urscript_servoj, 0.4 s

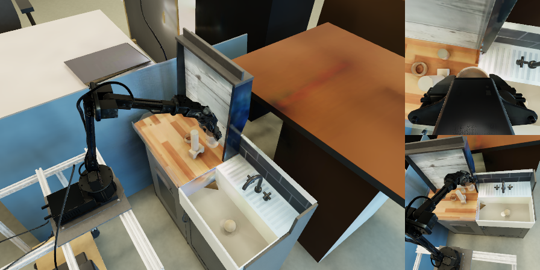R joints -10 14 11 13 40 -30, 392 -45 272, 43 7 -90, 20 -98 3, 46. Camera 11 -582 963, 37 58 -73, 85 -53 0
servoj([-0.1737, 0.2383, 0.1988, 0.2315, 0.7067, -0.5190])
rq_move(44)

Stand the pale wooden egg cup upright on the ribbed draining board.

servoj([-0.3356, 0.6055, -0.0031, 0.3737, 0.6051, -0.7828])
rq_move(75)
